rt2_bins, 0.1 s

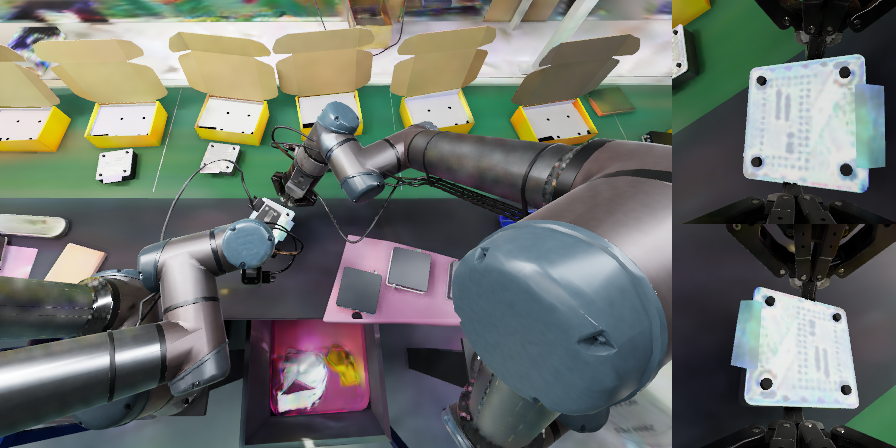R 419 145 71, -16 49 -86, 42 82 38, 0. L 316 215 73, 34 26 -90, -42 -82 -39, 0. Camera 72 5 750, 39 0 -92, 0 -100 0

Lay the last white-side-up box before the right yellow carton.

0 130 124 128 128 128 126 255 130 124 128 128 128 126 255
